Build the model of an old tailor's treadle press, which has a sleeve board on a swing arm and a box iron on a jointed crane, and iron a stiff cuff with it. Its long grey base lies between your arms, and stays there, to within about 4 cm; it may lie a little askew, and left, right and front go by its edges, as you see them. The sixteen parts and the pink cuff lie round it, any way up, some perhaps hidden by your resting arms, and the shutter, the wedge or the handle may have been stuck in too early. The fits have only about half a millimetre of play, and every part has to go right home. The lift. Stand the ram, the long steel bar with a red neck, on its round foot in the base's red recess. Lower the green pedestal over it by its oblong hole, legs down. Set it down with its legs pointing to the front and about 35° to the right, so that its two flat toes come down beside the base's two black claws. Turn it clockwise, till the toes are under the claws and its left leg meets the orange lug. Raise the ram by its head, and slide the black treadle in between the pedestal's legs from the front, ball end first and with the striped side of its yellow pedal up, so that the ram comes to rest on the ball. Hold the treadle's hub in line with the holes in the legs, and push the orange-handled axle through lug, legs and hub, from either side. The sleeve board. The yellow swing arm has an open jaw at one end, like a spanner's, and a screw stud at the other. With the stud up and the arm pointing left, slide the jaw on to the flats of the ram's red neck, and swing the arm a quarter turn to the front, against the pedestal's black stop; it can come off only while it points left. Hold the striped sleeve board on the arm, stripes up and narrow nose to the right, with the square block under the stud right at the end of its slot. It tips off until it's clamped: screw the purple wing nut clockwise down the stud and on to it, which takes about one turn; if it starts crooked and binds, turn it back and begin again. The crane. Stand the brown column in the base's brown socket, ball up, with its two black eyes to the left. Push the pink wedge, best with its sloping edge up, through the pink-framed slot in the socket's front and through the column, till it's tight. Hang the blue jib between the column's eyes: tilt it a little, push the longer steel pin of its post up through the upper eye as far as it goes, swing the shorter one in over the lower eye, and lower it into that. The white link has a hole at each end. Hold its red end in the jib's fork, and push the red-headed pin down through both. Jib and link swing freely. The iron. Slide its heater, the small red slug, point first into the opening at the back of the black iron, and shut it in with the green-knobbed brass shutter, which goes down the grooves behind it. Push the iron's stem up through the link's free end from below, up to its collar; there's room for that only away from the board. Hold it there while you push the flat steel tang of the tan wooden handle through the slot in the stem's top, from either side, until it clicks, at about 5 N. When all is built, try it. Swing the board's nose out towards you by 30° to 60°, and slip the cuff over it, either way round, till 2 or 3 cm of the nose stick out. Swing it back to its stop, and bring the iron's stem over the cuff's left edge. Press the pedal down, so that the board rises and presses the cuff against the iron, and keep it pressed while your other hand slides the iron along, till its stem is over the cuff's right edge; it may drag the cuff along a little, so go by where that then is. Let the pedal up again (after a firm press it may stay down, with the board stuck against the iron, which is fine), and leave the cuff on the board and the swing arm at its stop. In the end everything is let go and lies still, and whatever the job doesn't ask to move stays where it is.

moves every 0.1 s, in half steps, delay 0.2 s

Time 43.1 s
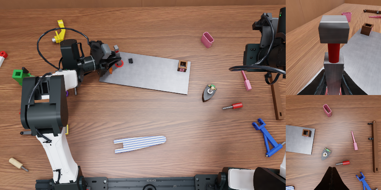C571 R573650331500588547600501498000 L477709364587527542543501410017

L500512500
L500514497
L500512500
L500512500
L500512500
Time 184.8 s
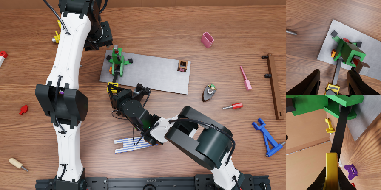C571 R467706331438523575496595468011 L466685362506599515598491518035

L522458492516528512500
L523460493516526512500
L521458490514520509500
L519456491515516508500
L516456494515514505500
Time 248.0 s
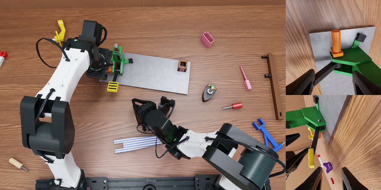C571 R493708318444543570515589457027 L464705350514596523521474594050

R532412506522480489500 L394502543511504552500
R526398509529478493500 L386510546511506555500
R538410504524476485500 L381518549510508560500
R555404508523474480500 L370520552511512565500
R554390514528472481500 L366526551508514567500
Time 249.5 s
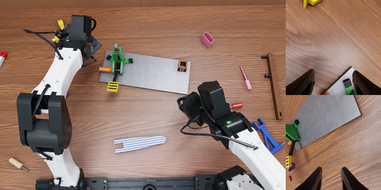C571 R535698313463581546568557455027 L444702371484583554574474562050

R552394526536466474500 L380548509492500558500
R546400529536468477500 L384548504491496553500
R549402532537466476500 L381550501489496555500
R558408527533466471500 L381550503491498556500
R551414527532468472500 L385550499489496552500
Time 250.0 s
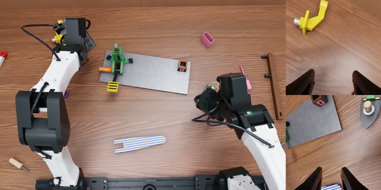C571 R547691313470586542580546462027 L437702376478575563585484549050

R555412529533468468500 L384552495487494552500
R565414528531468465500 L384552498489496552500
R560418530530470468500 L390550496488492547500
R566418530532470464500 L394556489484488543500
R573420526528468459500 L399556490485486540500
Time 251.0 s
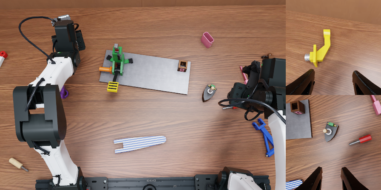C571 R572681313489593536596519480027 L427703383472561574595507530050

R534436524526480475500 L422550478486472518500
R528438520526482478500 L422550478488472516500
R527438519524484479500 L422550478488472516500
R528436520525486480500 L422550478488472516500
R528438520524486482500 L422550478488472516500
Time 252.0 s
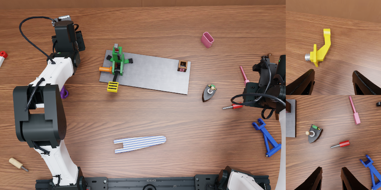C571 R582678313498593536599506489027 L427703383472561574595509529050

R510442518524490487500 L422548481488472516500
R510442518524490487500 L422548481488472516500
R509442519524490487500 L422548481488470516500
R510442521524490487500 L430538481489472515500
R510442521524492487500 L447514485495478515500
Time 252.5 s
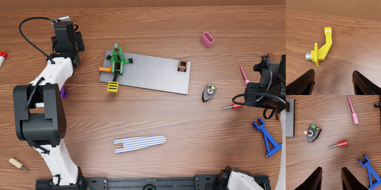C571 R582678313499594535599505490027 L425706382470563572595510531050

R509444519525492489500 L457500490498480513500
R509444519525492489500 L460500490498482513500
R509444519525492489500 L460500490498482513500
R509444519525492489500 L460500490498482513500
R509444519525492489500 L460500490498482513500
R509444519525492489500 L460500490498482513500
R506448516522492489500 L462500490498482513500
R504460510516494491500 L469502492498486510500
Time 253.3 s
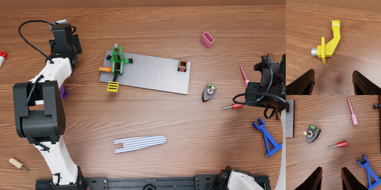C571 R583676314500592538600504491027 L421709381466564569593513534050

R502480506509496495500 L480500496498490507500
R501492504505498496500 L485498498500492506500
R501492504 L487498498500492506500
R500492503 L487498498500492506500
R500492503 L487498498501494504500
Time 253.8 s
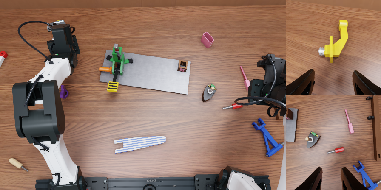C571 R583672315502590543600501493027 L419709380462563567592515537050

R500492503 L489498499500494503500
R500492503 L490500498500494503500
R500492503 L490498498500494503500
R500492503 L490498498500494503500
R500494503 L490498498500494503500
R500494503 L490498498500494503500
R498498501 L490498498500494503500
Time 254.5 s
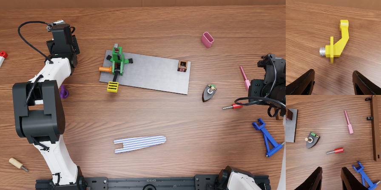C571 R584672315502590544600500494027 L419709380462563567591515538050

L492498499500494503500
L492500499
L496498501
L497496503
L497496503
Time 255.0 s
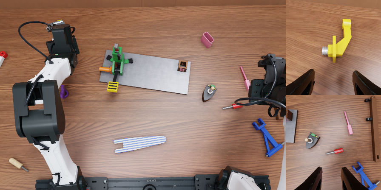C571 R584672315503589545600500494027 L418709380460563566590517539050

L497496503
L489508515501498502489
L483522526501498502489
L483520523501498502495
L484514524
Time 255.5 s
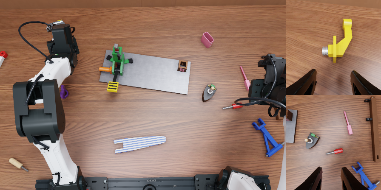C571 R584672316503589545600500494027 L417712381459564565590517540039

L487502530507500502500
L486498533507502502500
L488502526
L491502524
L494502524
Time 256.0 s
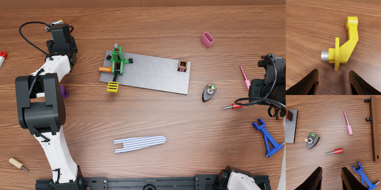C571 R584672316503589545600500494027 L413716384458564564589518541039

L497498524
L499500523
L497500524506504500500
L499500523506504500500
L500498516
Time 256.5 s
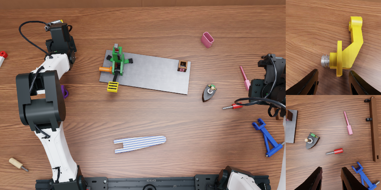C571 R584672316503589545600500494027 L411718387457563564589518542039

L502492514
L503490513
L503490513
L503490513
L503490513
L503490513
L503490513
L503490513
L504492510
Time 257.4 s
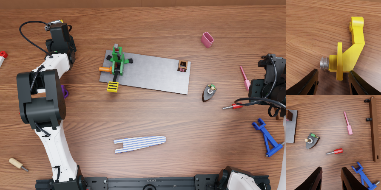C571 R584671316503589545600500494027 L411719388457563565589518542039

L502496506
hold
hold
L501498502499500498500
hold
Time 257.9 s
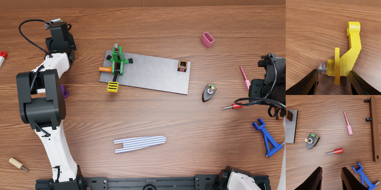C571 R584671316503589545600500494027 L411718389458562566590517540039

hold
L502504496
L502504496
hold
hold
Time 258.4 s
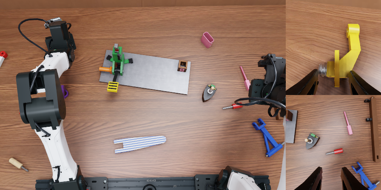C571 R584671316503589545600500494027 L411717389458562566590517540039

L504500499496500498500
L507500499
L506498500
L506500500
L504502499
L504502499
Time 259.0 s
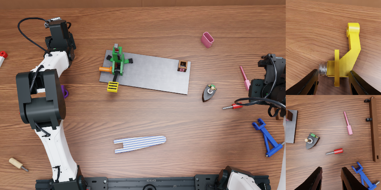C571 R584671316503589545600500494027 L411717389458563565590518540039

L504502499
L504502499
hold
L502502499502500499460
L502500499502500499460
L502502499500500500486
L500502497500500500495
L500500497500500500495
L500502497500500500495
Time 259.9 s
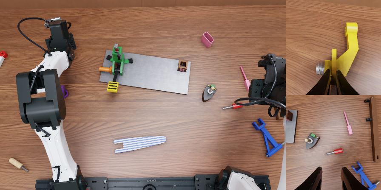C571 R584671316503589545600500494027 L412717389459564565590517540005

hold
hold
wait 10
R473504508506494498500 L499480498
R445510516510488494500 L500460497
R422522515512484492500 L500444497501500502495
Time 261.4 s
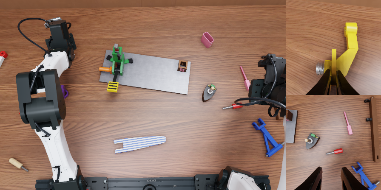C571 R583671317504588547600499495027 L412717389459563566590517540005

R420540506506486492500 L503428500
R438544502502492493500 L501426504508502503495
R440544502503492492500 L505416506514510509495
R436544506505492490500 L508408506519518515495
R436544506504492489500 L511406504520522517495
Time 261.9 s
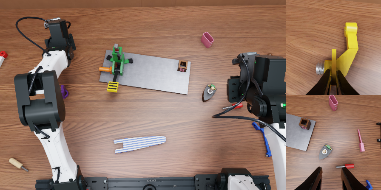C571 R567670322500581559599493510027 L412716387460566563590518539005

R437546507504492489500 L513412499520526520495
R438546509505492488500 L516418497518528521495
R440550507504492486500 L517424495516528521495
R440554507502492485500 L519422494516528521495
R438556512504492483500 L517418495517528522495
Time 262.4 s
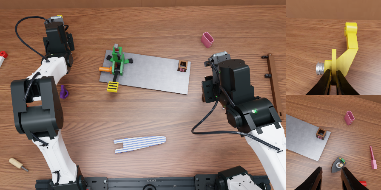C571 R548672326495572569596485523027 L414706386463554575593524528005

R443556510504492483500 L517418495518528524495
R443556510504492483500 L514420495518528524495
R440556510505492482500 L515422492518528524495
R443556510504490480500 L515424492517528522495
R444558509506490479500 L517422493518528521495
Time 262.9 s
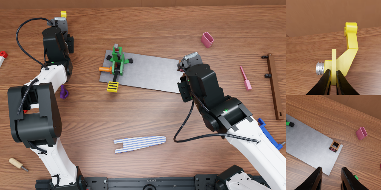C571 R531675331490564576592477532027 L417699384470543585593534516005

R441558512507488478500 L520420493520530523495
R441558509506486476500 L520424493520530523495
R443560508506486473500 L519426491520530523495
R440556510509486474500 L521426490520530523495
R441554512509486474500 L521428490520530523495
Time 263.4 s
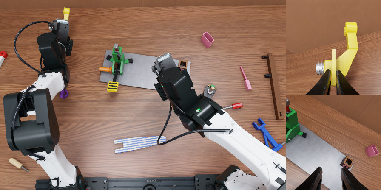C571 R515678335485556581587468538027 L420692382479532592590543505005

R440552513510484475500 L523426490521530524495
R437544516511484477500 L523428490521530524495
R435538514511484477500 L525430489518530524495
R429534517513482478500 L526430488520532525495
R426528519516482478500 L528428486524534527495
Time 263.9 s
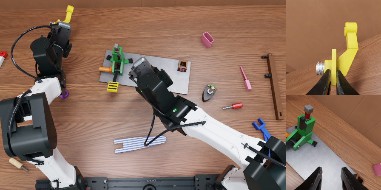C571 R500685339480550584578455545027 L422686380491523597585553495005

R439526516514484480500 L524434487523530523495
R445530513511486479500 L527438485522532526495
R444528515510488481500 L530436482524536527495
R460524509505492485500 L533434479525540531495
R481524503502496487500 L536436477526542533495
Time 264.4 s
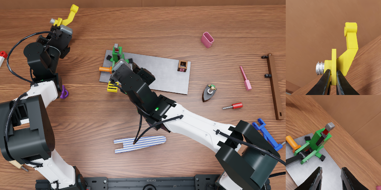C571 R486687343473542587569445548027 L425681378506512599576564487005

R496518501501500492500 L539440474527544534495
R498518501 L540446473527544534495
R498520501 L540456473527544534495
R497520500 L539466474527544534495
R497522500 L539482474525544534495
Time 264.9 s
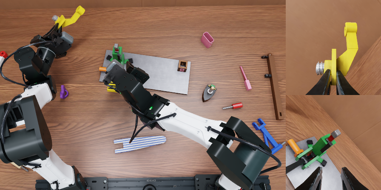C571 R484687343472541587566442548027 L429674375528500596559579483005

R497520500 L536498477521544533495
R497520500 L535508480521544533495
R497520500 L533506479523542533495
R497520500 L531504481526542533495
R497520500 L530504482526542533495
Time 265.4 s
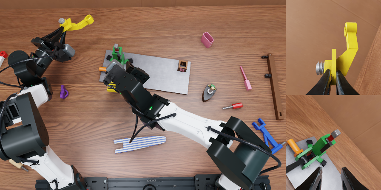C571 R484687343473541587566442548027 L434675370551496586539590481005

R497518500 L528512483526542533495
R499510498 L527516482527542534495
L525524480527542534495
L524528482529540533495
L518518487522532526495
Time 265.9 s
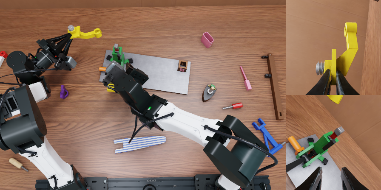C571 R483689343474542587565441548027 L439680367571496571518597486005

L518514490520526520495
L516506491520520517495
L516508494516518515495
L513506497513514512495
L513498499514510509495
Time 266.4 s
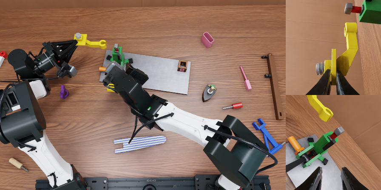C571 R483689343474542587565441548027 L442686364581499559506600493005

L517496501511506506495
L521496503507506505495
L525500502505506503495
L525500502505504503495
L520500501
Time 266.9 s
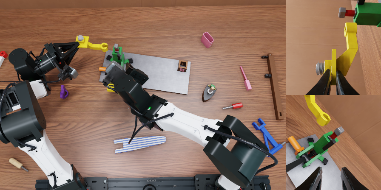C571 R483689343474542587565441548027 L444686363582500557502600498005

L514502501
L510500502
L510500502
L510500502
L510500502
L510500502
L510500502
L507500502
L504500502
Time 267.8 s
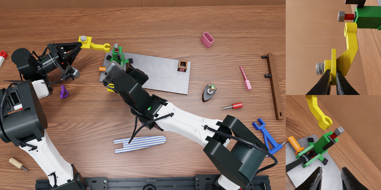C571 R483689343474542587565441548027 L446686363583500556501600499005

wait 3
L506500500
L509500498
L513500497501500502495
L513498497
L509496498
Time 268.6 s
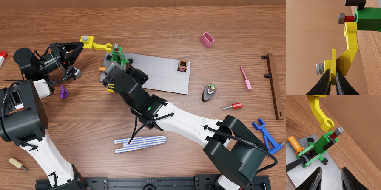C571 R483689343474542587565441548027 L448687363583500555501600499005

L504494499
L503494497
L503494497
L503494497
L503494497
L503494497
L502494496
L502494496
L503494497
L502494499
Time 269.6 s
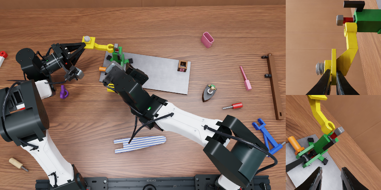C571 R483689343474542587565441548027 L448687363583500556501600499005

L502494499
L502494499
L502494499
L502494499
L502494499
L502494499
L500494497
L500494497
L499494498
L499494498
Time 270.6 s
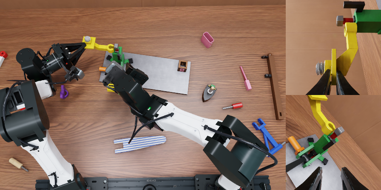C571 R483689343474542587565441548027 L449687363583500556500600500005

L499494498
L499494498
L499494498
L497494500
L500494500
L503494500
L503494500
L501494502
L498494501
L498494501
L498494501
L498494501
L498494501
L498494501
L498496501
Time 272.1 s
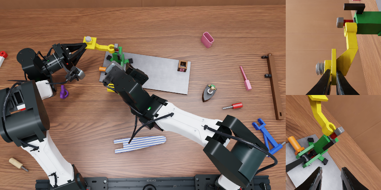C571 R483689343474542587565441548027 L450687362583500555500600500005

hold
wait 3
L498498501502500499495
hold
hold
L498504501
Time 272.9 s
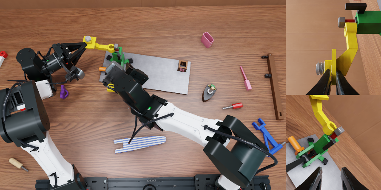C571 R483689343474542587565441548027 L449686363583499556500600501005

L498504501
L498504501
L498506501
L498506501
L498506501
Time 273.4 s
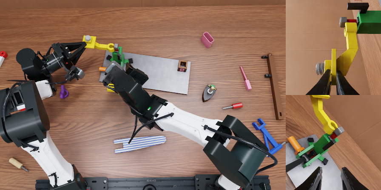C571 R483689343474542587565441548027 L449685363583499556501600501005

L498506501
L498506501
L498506501
L498506501
L498506501
L498506501
L498506501
L498506501
L498504501
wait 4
L498502501
hold
hold
hold
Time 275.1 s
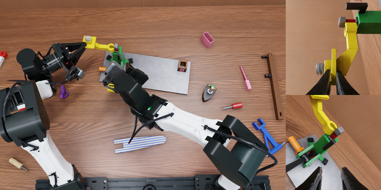C571 R483689343474542587565441548027 L449686363583499556501600500005

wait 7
L501498502
L506498500501498502495
L508498501
L510498499
L511498498
L511500498
L513500497
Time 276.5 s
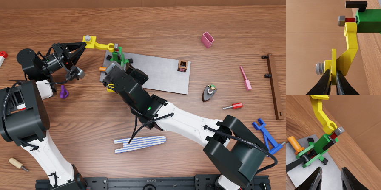C571 R483689343474542587565441548027 L449686363583499556500600501005

L512500495
L512500495
L510500496
L510500496
L512498495
L510500496
L510500496
L510500496
L512500495
L512498495
L509500495
L507500496
L507500496
L506500495
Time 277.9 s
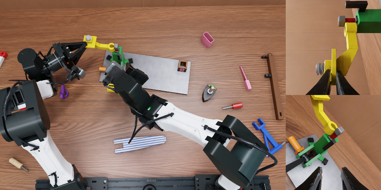C571 R483689343474542587565441548027 L450686363583499556500600502005

L506500495
L506500495
L507500496
L507500496
L506498495
L506498495
L506500495
L506500495
L505502496
L503504497
L505504496
L507504496
L507504496
L507504496
L507504496
L507504496
L506504495
L506502495
L506502495
L506502495
L506502495
L506502495
L505500496
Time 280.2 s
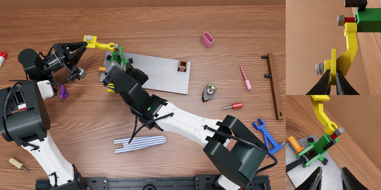C571 R483689343474542587565441548027 L450687363582499557500600501005

L505498496
L505498496
L505498496
L505498496
L505498496
L503498497
L503498497
L503498497
L503498497
L503498497
L503498497
L503498497
L503498497
L503498497
L503494497
L502490496500504500495
L505490496
L507490496
L507490496
